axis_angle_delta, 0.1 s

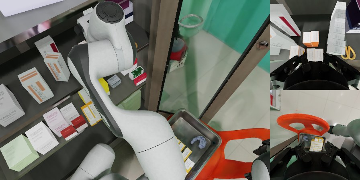R 335 -230 469, -1 1 -100, -100 1 1, 85. L 348 454 550, 9 44 -90, 97 -26 -3, 50. Camera 19 31 1164, 41 28 -87, 57 -82 0

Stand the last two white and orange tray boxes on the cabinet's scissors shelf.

right position: 0.0 0.0 0.0; rotation: -0.90 0.42 0.11 0.1
left position: 0.7 0.7 -0.2; rotation: 0.55 0.36 -0.76 0.4; gripper: 1.1
